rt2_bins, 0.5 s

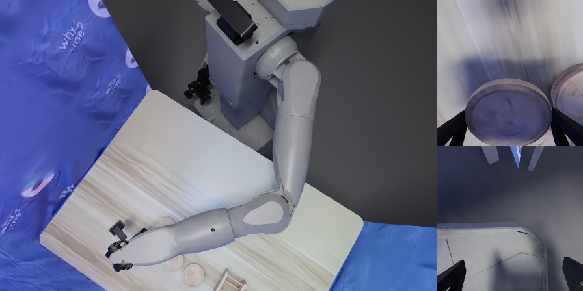R 156 -195 -403, 38 1 -93, 0 -100 -1, 89. L 743 296 61, 0 0 -100, -100 -5 0, 78. Base. Camera 450 367 1091, -14 -17 -97, -78 63 0

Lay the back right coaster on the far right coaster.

0 128 128 128 128 128 128 3 78 128 136 128 129 125 51 128 128 128
